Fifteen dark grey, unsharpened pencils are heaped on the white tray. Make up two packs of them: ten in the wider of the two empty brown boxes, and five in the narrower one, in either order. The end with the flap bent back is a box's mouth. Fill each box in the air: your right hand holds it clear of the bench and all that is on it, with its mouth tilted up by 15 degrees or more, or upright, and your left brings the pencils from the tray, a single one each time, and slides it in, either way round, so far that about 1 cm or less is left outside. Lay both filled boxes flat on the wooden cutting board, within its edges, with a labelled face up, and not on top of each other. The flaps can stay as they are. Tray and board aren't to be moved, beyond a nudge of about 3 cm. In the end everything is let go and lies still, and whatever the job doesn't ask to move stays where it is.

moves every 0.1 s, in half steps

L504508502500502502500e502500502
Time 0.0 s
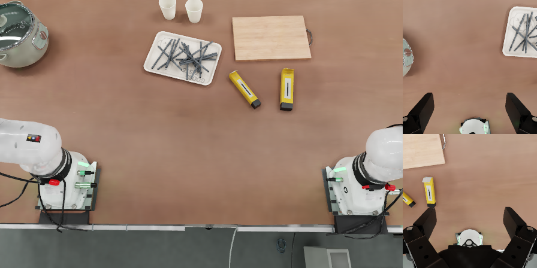C570 R653633427499600499600501491087e642589312 L399648443498600492598500480088e381590331

L512528504500504510500e506502504
L528560508502510520500e516504508
L548594513504518534500e526506512
L572626513509526546500e538508515
L594648511515538554500e546510515
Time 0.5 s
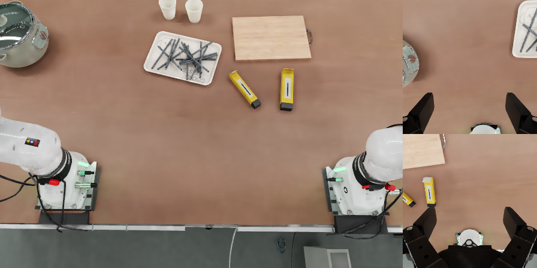C570 R653633427499600499600501491087e642589312 L407662445482598495594515470088e385591333

L616660502521550558500e554512513
L638666488525562556500e562512507
L662666466529574552500e566514501
L681666442529586546500e570514491
L693666411529594538500e570514485
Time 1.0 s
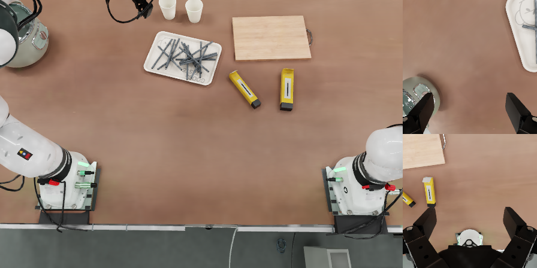C570 R653633427499600499600501491087e642589312 L439696440455586525561550439088e398594336

L694664379524600530500e568514477
L682658352518602524500e564512471
L660648330510598518500e558512467
L630632324504590512500e550510465
L596612337500578510500e538508467
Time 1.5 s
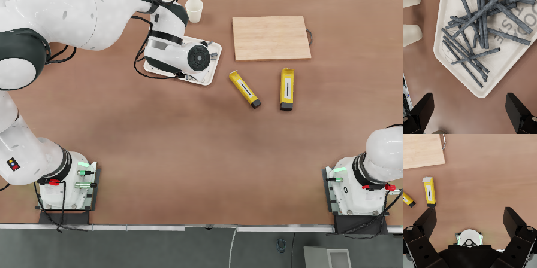C570 R653633427499600499600501491087e642589312 L473728408471577557507561421088e411598331

L562584365498560506500e528504474
L535552410498542504500e514502482
L515522458500524500500e504498488
L506502490502512498500
L502494504502506498500
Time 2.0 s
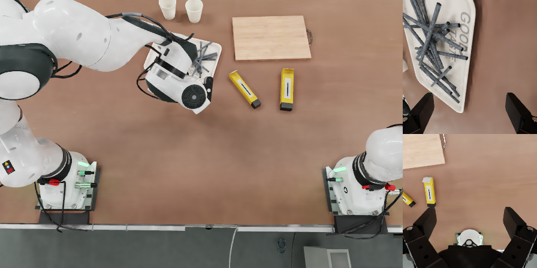C570 R653633427499600499600501491087e642589312 L479738393482578560488559420088e415599329

L502492506
L502492504
L500492502
L500492500
L498492498
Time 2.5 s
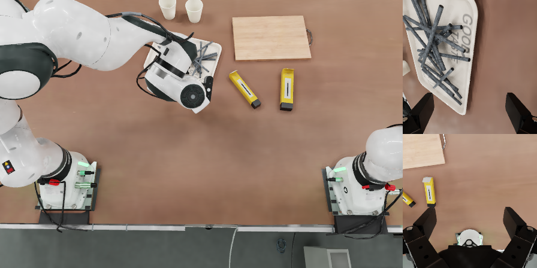C570 R653633427499600499600501491087e642589312 L480738394483578561487559421088e415599329

L498492498
L498494498
L498494498
L498496498
hold
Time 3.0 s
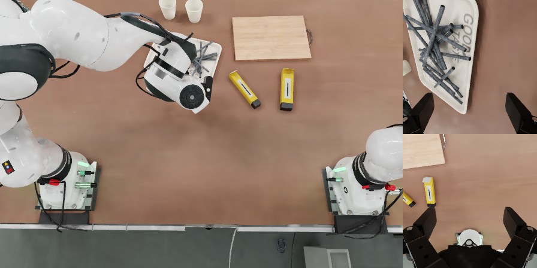C570 R653633427499600499600501491087e642589312 L480737393484577561487560421088e414598328

hold
hold
R492508496500498500472 L500502502500498500460
R484516494500496500472 L500502502500498500460
R464536486500494500473 L500502500500500500460
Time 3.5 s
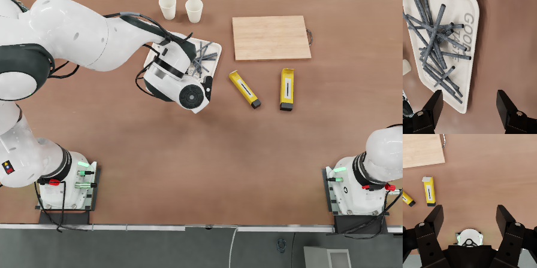C570 R652634426499600498600501491065e642589311 L479737394484577561487560421061e414598328

R444552481502490500488 L500502500500500500460
R448544479504490500500 L500502500500500500469
R442546469504490500500 L500502500500500500477
R439546463506490500500 L500502500500500500493
R433552459506490500500
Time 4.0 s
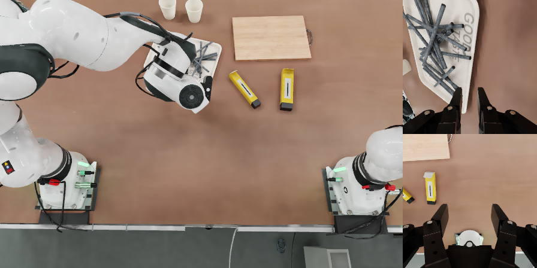C570 R643645425499600496600501499059e641589309 L479737394484577561488560421022e414598328

R447540463506494500500
R445544463506494500500
R443548463506492502500
R435554461506492502500
R448542467506494502500
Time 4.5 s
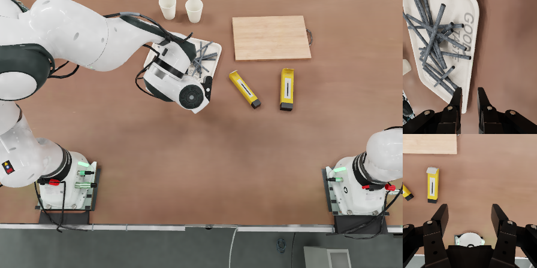C570 R633655420500600496600500505059e640588303 L479737394484577561487560421022e414598328

R444544465506494502500
R440546465506492502500
R431552461506492504500
R444540467506494504500
R442540465506494504500
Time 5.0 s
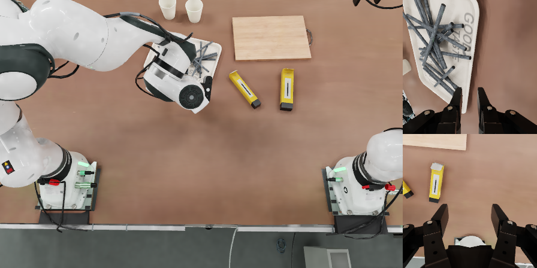C570 R623665416501600497599499512059e640588300 L479737394484577561487560421022e414598328

R438544465506494504500
R429550461506492504500
R444538467506496504500
R442540465506494504500
R440542465506494506500
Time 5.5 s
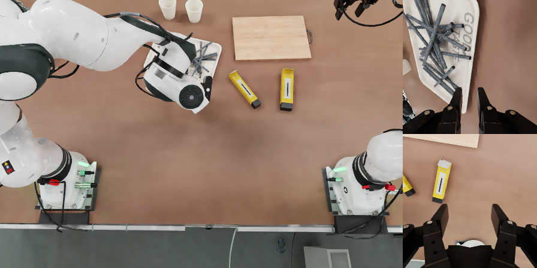C570 R613675412502600497598499518059e639588298 L479737394484577561487560421022e414598328

R431550463504492506500
R446538467504496506500
R444540467504494504500
R440542469506494504500
R432550467506492504500
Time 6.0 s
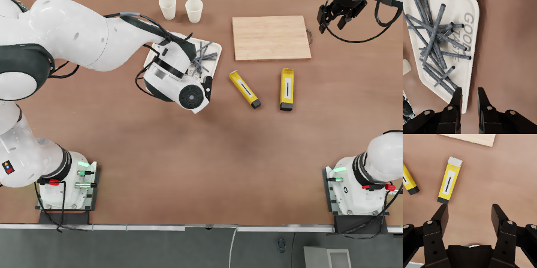C570 R603685408502600498597499525059e638589298 L479737394484577561487560421022e414598328

R444540471504496504500
R444542471502494504500
R440546475502494506500
R430556475502492506500
R440548481502494504500
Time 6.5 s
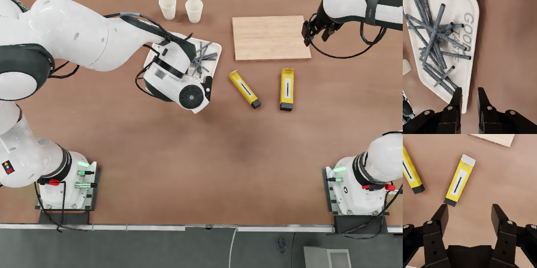C570 R593694403502600499595499531059e637589298 L479737394484577561487560421022e414598328

R438552479502494504500
R434554479502494504500
R428562477500494504500
R440548481500496504500
R438550479500494504500
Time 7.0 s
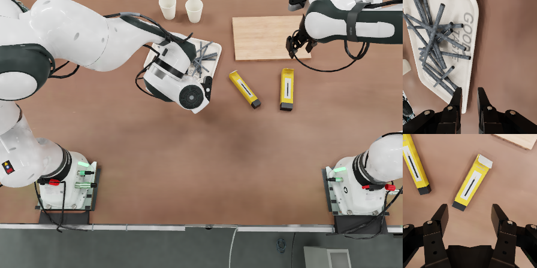C570 R583704399502600499593498537059e635589303 L479737393483577561487560421022e414598328

R436554479500494506500
R428560475500492506500
R440550479500496504500
R438552479500496504500
R436554479500494504500
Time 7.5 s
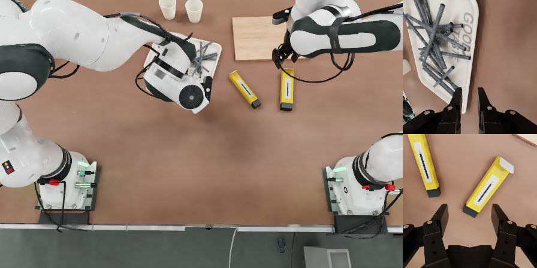C570 R573713395501600499591499542059e632589309 L479737393484577561487560421022e414598328

R430560477502492504500
R444550481502494502500
R444552481502494502500
R442554483502492500500
R436560481502490500500
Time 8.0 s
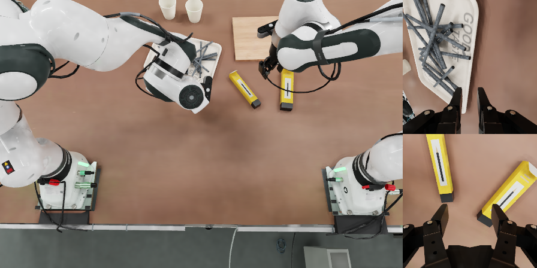C570 R563723390500600499588501547059e627590316 L479737393484577561487560421022e414598328

R446548487502492500500
R444554489502492500500
R446556493504492500500
R444556493504492500500
R450548493502494500500
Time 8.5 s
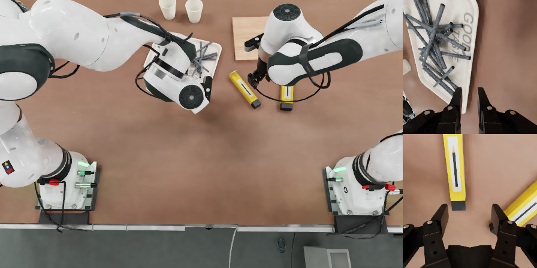C570 R555734386500600499585500552059e622593324 L479737393484577561487560421022e414598328

R456544497
R464538500
R470532502502498500500
R474528502
R476522504504498502500
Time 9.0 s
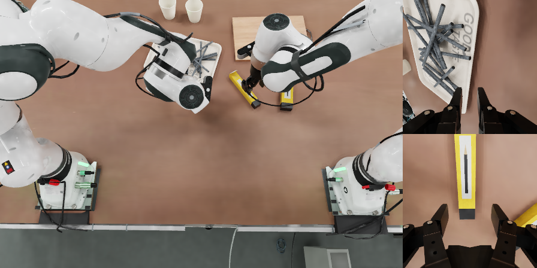C570 R551741385500600498584501554059e619596330 L479737394484577561487560421022e414598328

R478518506
R482518506
R486518506
R488518506
R488516508
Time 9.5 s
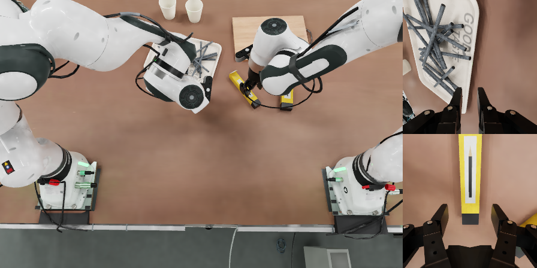C570 R550744384500600499584501555059e617597333 L479737394484577561487560421022e414598328

R488510508
R490506510
R490502510
R490500508
R490500508
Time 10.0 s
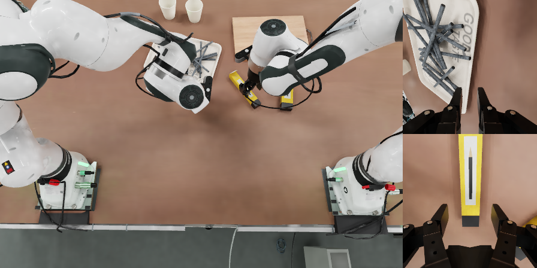C570 R549745385500600499584501555059e617598334 L479737394484577561487560421022e414598328

R490500508
R492500506
R494502504
hold
hold
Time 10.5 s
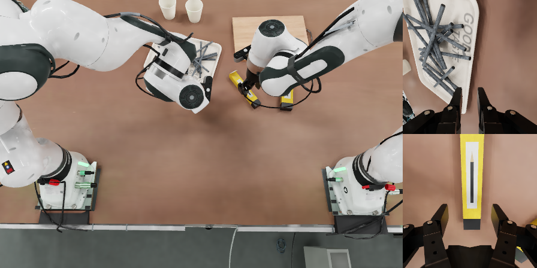C570 R548745385500600500584500554059e616598334 L479737394484577561487560421022e414598328

hold
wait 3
R504506500
R508516502
R510534502
R512552502
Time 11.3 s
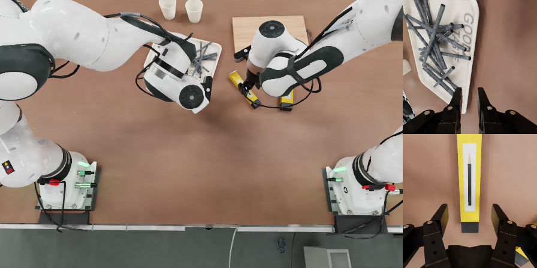C570 R549747386500600501584500554059e616599336 L479737394484577561487560421022e414598328

R510560498
R508562496
R504546494
R500528496
R498510498500500500484
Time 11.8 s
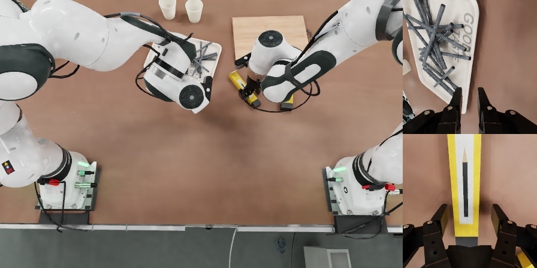C570 R550757386500600500584500554059e612603341 L479737394484577561487560421022e414598328

R498500502500500500484
R500496502500500500484
hold
hold
hold
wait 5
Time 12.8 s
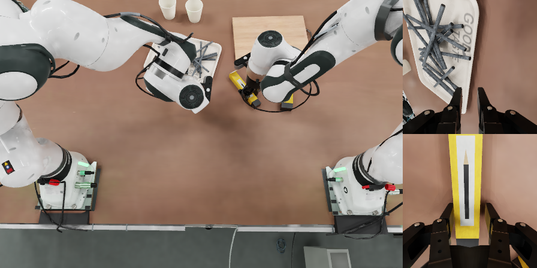C570 R550757386499600500584500554043e612604342 L479737394484577561487560421022e414598328

R502498500500500498460
R502498500500500498460
R502498500500500498460
R502498498500500498470
R502498498500500498470
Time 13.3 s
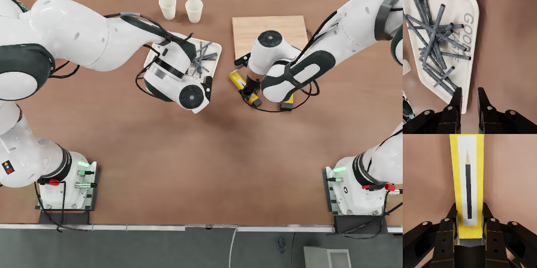C570 R550757386500600500584500554030e612604342 L479737394484577561487560421022e414598328

R502498498500500498470
hold
hold
hold
hold
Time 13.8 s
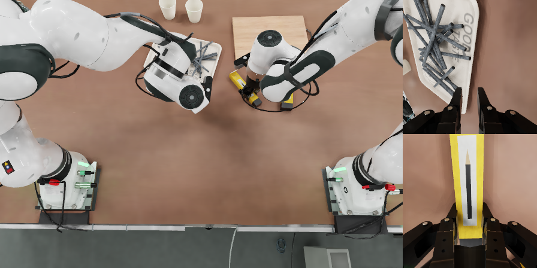C570 R550757386500600500584500554030e612604341 L479737394484577561487560421022e414598328

R502490498
R502480498
R502456500
R500432500500498502490
R498416500500494508490
R498408500498490514490
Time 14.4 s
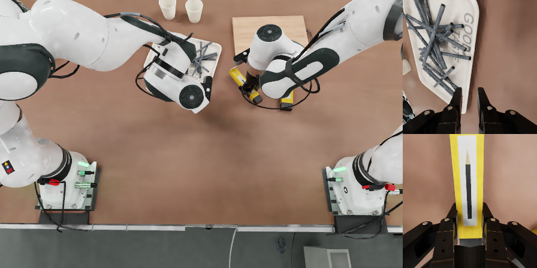C570 R549749387500600501583499556030e615600337 L479737394484577561487560421022e414598328

R506422502496482522490 L500500506498502502500
R516440504494476528490 L500500512496504502500
R520458506494472532490 L500500526488510504500
R518470510494468536490 L501500538482516506500
R514476516497468538490 L499500556472522508500
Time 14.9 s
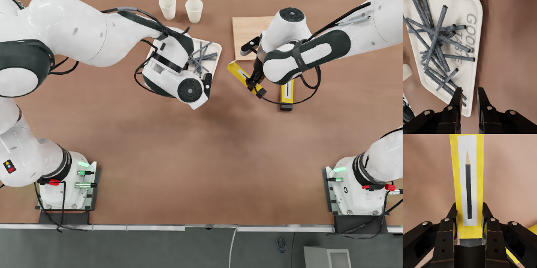C570 R550739387484598493571517568030e622596331 L479736398485579559482557419022e413598330

R512478518497466538490 L495502568466524510500
R510478522497466538490 L495502578460526511500
R510476520494466536490 L499504584456530509500
R506474518490464536490 L503506586456532507500
R500472522489464538490 L507506586456534505500
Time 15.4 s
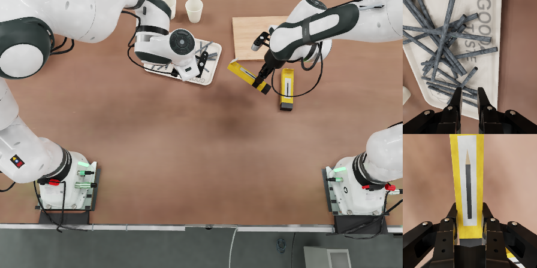C570 R553736389467592481548534581030e627595333 L476735414488591541463534413022e409600339

R494474524487464538490 L513508584456536503500
R490480526485466538490 L517508582456536501500
R484488528483466538490 L517510580456538499500
R480496530481466540490 L517510578456538499500
R480500532481466538490 L519516568460534499500
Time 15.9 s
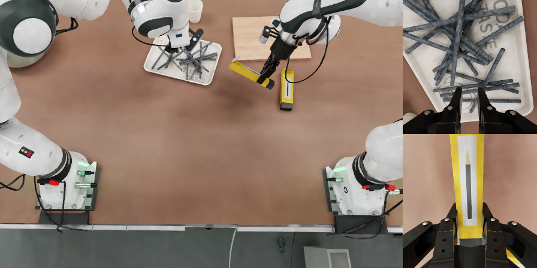C570 R554732390459583462520549585030e631598340 L475736432493598519443512419022e405606352

R484504536479464538490 L521522560464532496500
R491508538478462534490 L525534542470526496500
R493508540478462534490 L526542528474520494500
R493508540478464532490 L526548510480514494500
R491508538480468530490 L524546498484510496500
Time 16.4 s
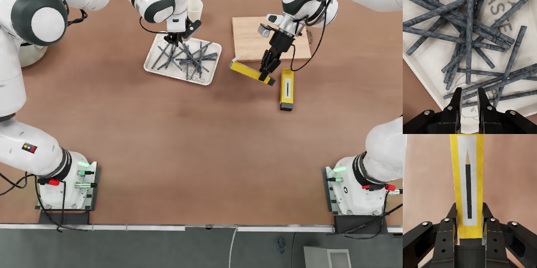C570 R555731392459569440491562578030e635608355 L475742442495600508433503426022e404616363

R490508536484474526490 L522538488486506496500
R490508534486476524490 L520528486488504496500
R492506530488478522490 L518520486490504496500
R492506530488478522490 L516516486492504496500
R490508528490482520490 L516514486494504496500
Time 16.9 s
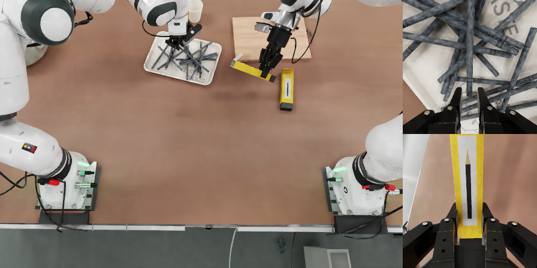C570 R556730394465559427473568568030e636618366 L475748442495600505432500427022e405620367

R488508528488480520490 L516516488494504496500
R488510528486476522490 L516516490494504496500
R488512528488478520490 L516514492496504496500
R486514528490484518490 L516512492496504496500
R486516526494490516490 L516508494496504496500
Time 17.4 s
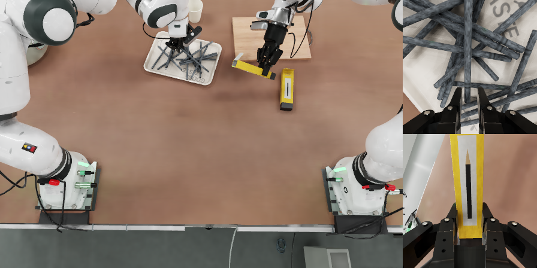C570 R557730395472550418461572558030e635627372 L475751442495600504432500427022e406622367

R486514522498496514490 L516504494496504496500
R488512520500498512490 L516502494496504496500
R490510518502500512490 L514500494496504496500
R492510516502500510490 L514500492496504496500
R494510514500500508490 L514500492
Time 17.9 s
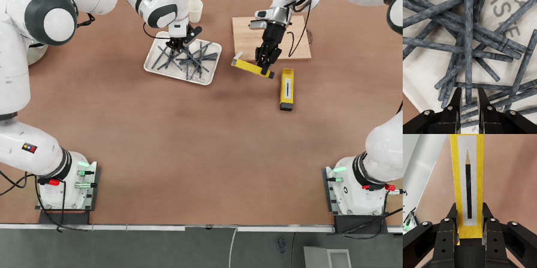C570 R556730397472549418458571557030e635630374 L476751442496600504431500427022e406622368

R494508510500502506490 L514500492
R496506506 L510500494
L506500496
hold
R500496500
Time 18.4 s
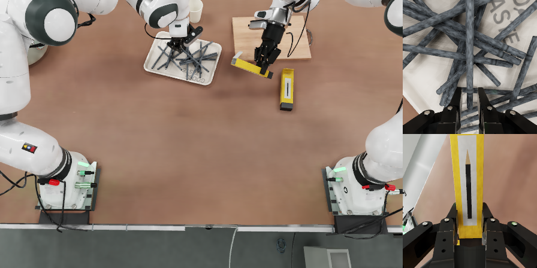C570 R555732398470548418456570557030e635632375 L477751441497600502431500428022e406622368

R500496498
R500496498
R500496498
R500496498
hold
hold
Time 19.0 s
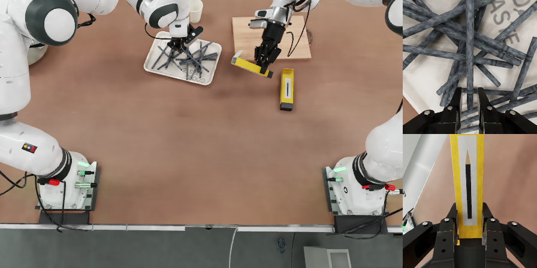C570 R555731398470548418456569557030e635632375 L477751441497600502431500428022e406622368

R500500496
R500500496
R500500496
hold
hold
hold
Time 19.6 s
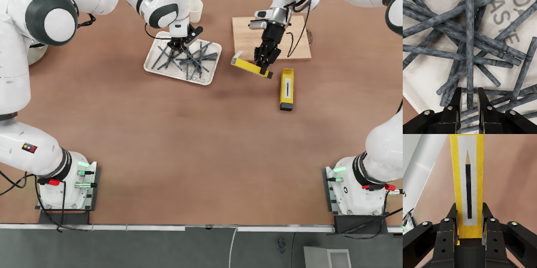C570 R555732398470548418456570557030e635632375 L477751441497600502431500428022e406622368

hold
hold
hold
hold
hold
hold
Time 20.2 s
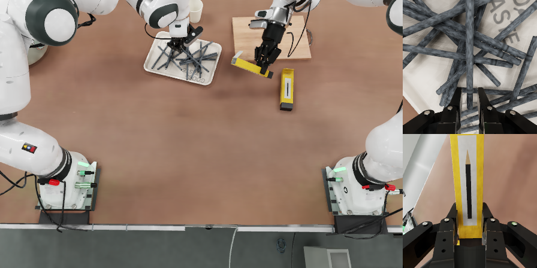C570 R555731398470549418456569557030e635632375 L477751441497600502431500428022e406622368

hold
hold
hold
L500500500500500500478
L500500500500500500478
L500500500500500500480
